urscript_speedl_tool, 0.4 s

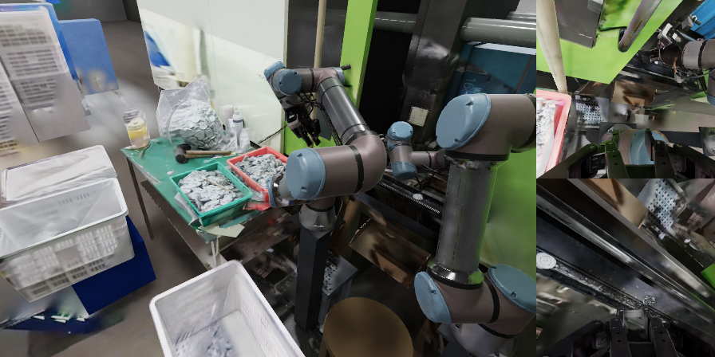R 499 682 1097, 14 83 54, -97 0 24, 29. L 174 513 1016, 50 86 -10, 60 -42 -68, 38. Camera 823, 0 56 83, 100 0 0

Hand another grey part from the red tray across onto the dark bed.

speedl(in_tool([0.001, 0.003, -0.002, -0.02, 0.00, -0.01]), a=5) # right
rq_move(204) # right
speedl(in_tool([0.000, 0.000, 0.000, 0.00, 0.00, 0.00]), a=5) # left
rq_move(145) # left
